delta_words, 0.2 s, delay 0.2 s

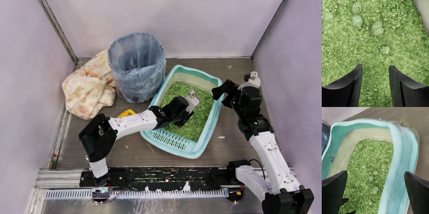R 273 728 477, -10 36 93, 89 44 -8, 87. L 102 870 425, 53 70 47, 63 5 -78, 38. Camera 978, 0 87 49, 100 0 0

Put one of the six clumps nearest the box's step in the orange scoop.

R right 0 L right 29 down 38 away 3 tipnear 3 ccw 4 tipright 2 open 1
